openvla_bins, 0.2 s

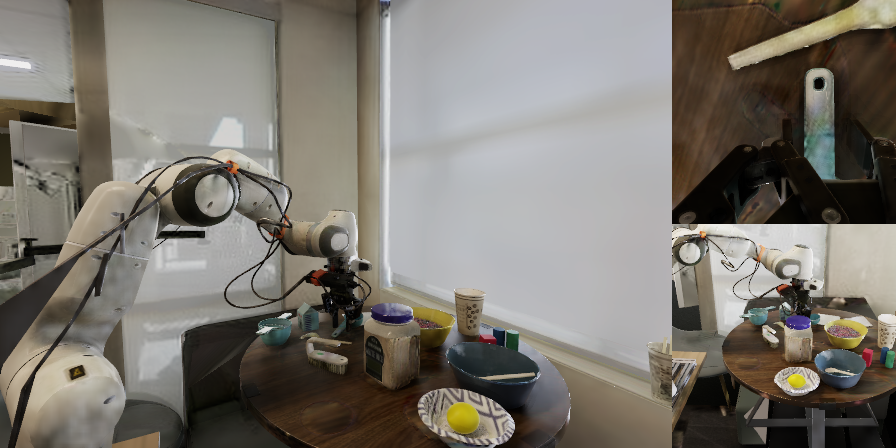R 18 306 979, 1 100 7, -81 -4 58, 46. Camera 390, 0 -100 -6

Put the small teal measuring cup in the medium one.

128 128 128 128 128 128 17
